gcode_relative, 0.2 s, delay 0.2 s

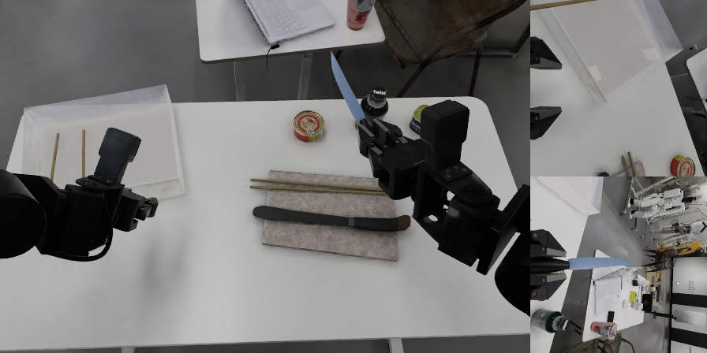R 509 -178 330, 87 33 -37, 36 -93 0, 20. L 479 222 168, 51 -9 -85, -35 -93 -10, 43. Camera 145 -1 873, 47 -2 -88, -2 -100 0

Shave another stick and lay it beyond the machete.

T1 G91 G1 X0.0 Y0.0 Z0.0 A0.0 B0.0 C0.0 S0.0
T2 G91 G1 X-10.0 Y21.0 Z1.7 A-1.0 B2.8 C7.4 S43.6
